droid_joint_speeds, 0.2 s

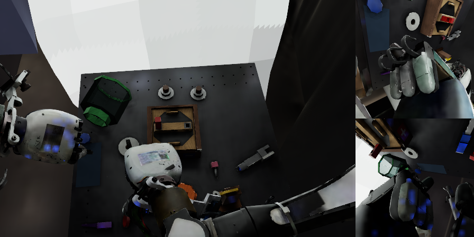R joints -15 -100 43 -79 -80 50, 352 115 97, 5 79 -61, -100 6 0, 40, tips 40 103 68, 42 38 74, 23 74 2, 36 73 -13, 47 71 -29. L joints 14 -55 95 115 -80 15, 465 258 107, 1 15 -99, -6 -99 -15, 51, tips 34 -110 79, 31 -32 82, 25 -73 17, 41 -70 5, 56 -67 -8. Camera 160 47 690, 50 -6 -86, -13 -99 0

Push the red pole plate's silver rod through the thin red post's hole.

[-0.09, -0.41, 0.08, 0.02, -0.46, -0.11, 0.51, 0.000, 0.000, 0.000, 0.000, 0.000, 0.000, 0.000, 0.000, 0.000, 0.000, 0.000, 0.000, 0.000, 0.000, 0.000, 0.00, 0.00, 0.00, 0.00, 0.00, 0.00, 0.48, 0.000, 0.000, 0.000, 0.000, 0.000, 0.000, 0.000, 0.000, 0.000, 0.000, 0.000, 0.000, 0.000, 0.000, 0.000]
